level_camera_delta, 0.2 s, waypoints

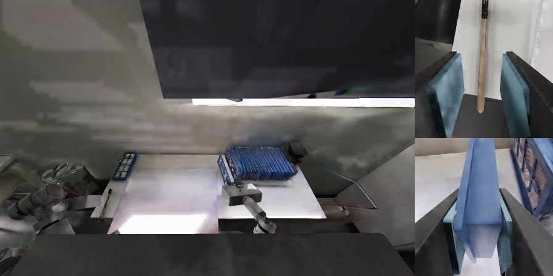R 118 672 356, -27 53 81, 96 20 19, 17. L -536 671 256, -6 91 42, 99 -1 17, 25. Base. Camera 775, 0 70 71, 100 1 0

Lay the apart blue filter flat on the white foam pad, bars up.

R495497467492495519483 L500500500500500500499
